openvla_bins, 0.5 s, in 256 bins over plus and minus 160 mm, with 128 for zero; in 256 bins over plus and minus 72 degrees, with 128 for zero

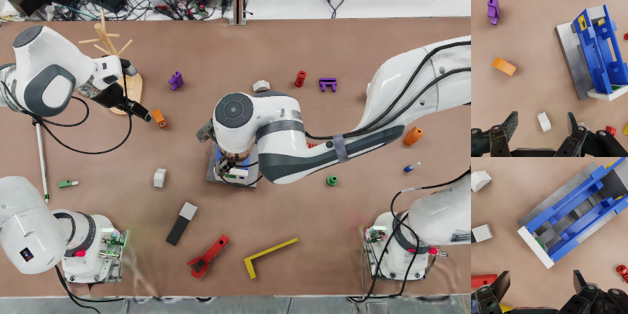R 8 10 837, 2 27 96, 70 -69 18, 84. L -295 -126 866, 35 32 88, 83 33 -45, 70. Camera 1039, 0 -34 -94

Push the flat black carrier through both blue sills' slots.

100 171 114 120 107 73 255 129 127 128 128 128 128 209
